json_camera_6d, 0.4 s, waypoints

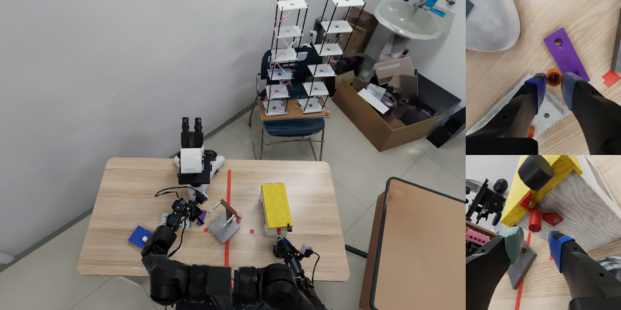R 205 352 1184, -28 -71 65, 68 33 65, 25. L -170 271 1323, 19 30 93, 70 63 -35, 15. Camera 1325, 1 -52 -85
{"right": {"position": [0.205, 0.352, 1.184], "rotation": [0.674, -0.626, -0.391, 0.683, 0.329, 0.652], "gripper": 0.025}, "left": {"position": [-0.170, 0.271, 1.323], "rotation": [0.690, -0.718, 0.089, 0.697, 0.627, -0.347], "gripper": 0.015}}

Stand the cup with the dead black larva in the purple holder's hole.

{"right": {"position": [0.205, 0.352, 1.185], "rotation": [0.675, -0.626, -0.390, 0.683, 0.330, 0.652], "gripper": 0.026}, "left": {"position": [-0.149, 0.261, 1.331], "rotation": [0.703, -0.704, 0.101, 0.683, 0.629, -0.371], "gripper": 0.009}}
